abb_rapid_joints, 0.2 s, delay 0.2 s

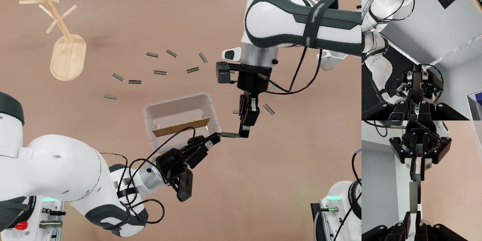R joints 13 -4 31 -125 38 87 -51, 151 -137 315, -74 10 -66, 66 -5 -75, 13. L joints -90 24 4 -150 160 69 -52, 141 -62 292, 37 -81 45, 70 -7 -71, 13. Camera -93 20 1037, 36 1 -93, -1 -100 -1
T_ROB_R: MoveAbsJ [12.9,-3.6,31.5,-125.0,37.9,86.7,-50.6], vmax, fine, tool0;
T_ROB_R: g_MoveTo 13.1;
T_ROB_L: MoveAbsJ [-90.4,24.3,3.9,-149.8,160.0,69.0,-51.9], vmax, fine, tool0;
T_ROB_L: g_MoveTo 13.2;

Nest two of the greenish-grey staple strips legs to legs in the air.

T_ROB_R: MoveAbsJ [13.3,-1.6,31.7,-123.6,37.5,87.2,-49.9], vmax, fine, tool0;
T_ROB_R: g_MoveTo 0.3;
T_ROB_L: MoveAbsJ [-90.4,24.4,4.0,-149.7,160.0,69.0,-51.8], vmax, fine, tool0;
T_ROB_L: g_MoveTo 0.4;
